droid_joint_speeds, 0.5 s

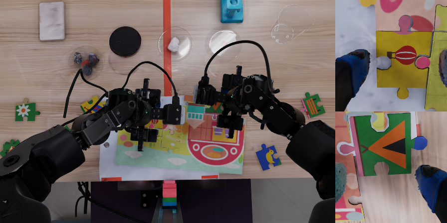R joints 38 32 -72 63 25 40 -40, 266 -136 17, 1 17 -98, 99 -17 -2, 55. L joints -36 -22 76 65 -20 -41 37, 237 31 17, -4 -29 -96, -100 10 1, 54. Camera 160 3 848, 11 0 -99, -2 -100 0

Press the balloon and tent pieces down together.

[0.00, -0.02, 0.00, 0.02, -0.08, -0.01, 0.09, 0.75, -0.01, -0.03, 0.01, -0.01, 0.03, -0.03, -0.10, 0.75]
